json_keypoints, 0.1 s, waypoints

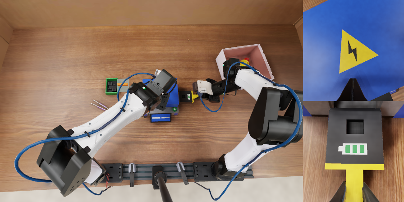R 326 -195 33, 0 58 -82, 100 1 1, 16. L 293 2 113, 33 -16 -93, -41 -91 1, 0. Camera 63 31 787, 31 -1 -95, -1 -100 0
{"right": {"points": [326.2, -264.3, 130.8, 308.0, -195.5, 32.5, 344.2, -195.0, 32.8]}, "left": {"points": [253.3, 21.1, 225.0, 289.1, -7.5, 113.6, 297.2, 10.8, 113.3]}}

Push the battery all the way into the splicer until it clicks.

{"right": {"points": [324.6, -241.0, 128.6, 314.1, -171.6, 30.7, 335.2, -171.4, 30.9]}, "left": {"points": [250.2, 23.2, 219.5, 285.3, -3.0, 107.3, 293.2, 15.4, 107.3]}}
